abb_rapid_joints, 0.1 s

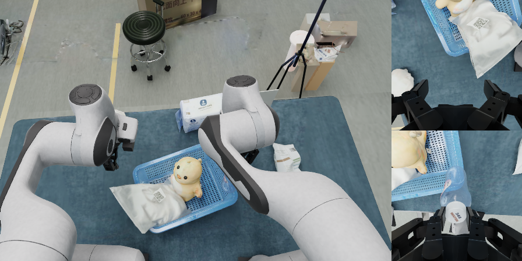R joints 14 -26 7 -140 5 96 -38, 295 -119 302, -32 -8 -94, 20 -98 1, 31. L joints 0 -41 0 -154 1 113 46, 329 254 305, -1 2 -100, -100 2 1, 85. Camera -11 4 1142, 46 1 -89, 4 -100 1
T_ROB_R: MoveAbsJ [13.9,-25.7,7.1,-140.3,5.2,95.7,-37.7], vmax, fine, tool0;
T_ROB_R: g_MoveTo 30.8;
T_ROB_L: MoveAbsJ [-0.2,-40.7,-0.4,-153.6,1.1,112.6,45.6], vmax, fine, tool0;
T_ROB_L: g_MoveTo 84.9;

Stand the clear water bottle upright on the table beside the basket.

T_ROB_R: MoveAbsJ [7.9,-32.7,-0.3,-144.9,1.3,92.3,-40.8], vmax, fine, tool0;
T_ROB_R: g_MoveTo 0.0;
